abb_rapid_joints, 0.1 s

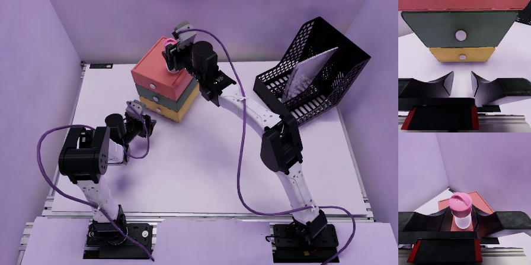R joints 39 133 124 10 -1 0, 535 140 312, 76 64 3, 64 -77 0, 43. L joints 1 107 31 60 29 7, 424 238 61, 86 -46 -24, -47 -88 0, 45. Camera -171 25 972, 50 2 -86, 1 -100 -1
T_ROB_R: MoveAbsJ [39.1,132.5,124.3,10.1,-0.7,0.2], vmax, fine, tool0;
T_ROB_R: g_MoveTo 42.8;
T_ROB_L: MoveAbsJ [1.1,106.9,31.1,60.1,28.8,7.3], vmax, fine, tool0;
T_ROB_L: g_MoveTo 45.2;

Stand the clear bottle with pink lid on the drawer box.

T_ROB_R: MoveAbsJ [39.3,132.1,124.4,8.8,-0.9,0.2], vmax, fine, tool0;
T_ROB_R: g_MoveTo 0.0;
T_ROB_L: g_MoveTo 45.6;
